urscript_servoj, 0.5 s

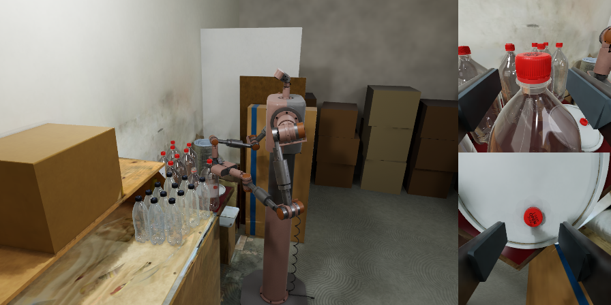R joints 131 -86 -115 -66 20 103 -14, 467 -216 79, 0 0 -100, 58 -81 0, 52. L joints -77 -75 144 -114 81 20 -78, 437 80 325, 82 -57 0, -57 -82 0, 63. Camera 79 1767 1026, 13 -93 -34, -99 -14 0
servoj([2.2875, -1.5047, -2.0141, -1.1576, 0.3424, 1.7923, -0.2367]) # right
rq_move(86) # right
servoj([-1.3383, -1.3035, 2.5103, -1.9973, 1.4101, 0.3562, -1.3590]) # left
rq_move(48) # left

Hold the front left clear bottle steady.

servoj([2.2575, -1.5567, -1.9175, -1.1554, 0.2331, 1.8044, 0.1213]) # right
servoj([-1.3526, -1.3263, 2.5024, -1.9628, 1.4168, 0.3456, -1.3721]) # left
rq_move(177) # left
